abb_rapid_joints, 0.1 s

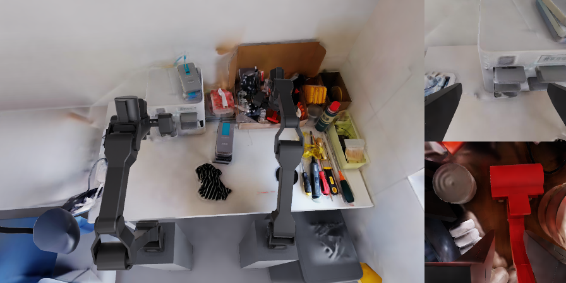R joints -4 141 128 -61 7 25, 539 -281 48, 26 -15 -95, -51 -86 -1, 28. L joints -1 70 74 -44 1 -1, 353 214 277, 77 -2 -64, -1 -100 2, 85. Camera -120 -2 940, 50 0 -87, -2 -100 -2
T_ROB_R: MoveAbsJ [-4.3,140.7,128.0,-61.1,7.3,25.4], vmax, fine, tool0;
T_ROB_R: g_MoveTo 28.4;
T_ROB_L: MoveAbsJ [-0.7,69.6,73.6,-43.6,0.7,-0.8], vmax, fine, tool0;
T_ROB_L: g_MoveTo 85.0;

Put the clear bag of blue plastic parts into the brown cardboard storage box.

T_ROB_R: MoveAbsJ [-4.0,138.8,127.6,-61.9,7.5,25.6], vmax, fine, tool0;
T_ROB_R: g_MoveTo 29.0;
T_ROB_L: g_MoveTo 85.6;
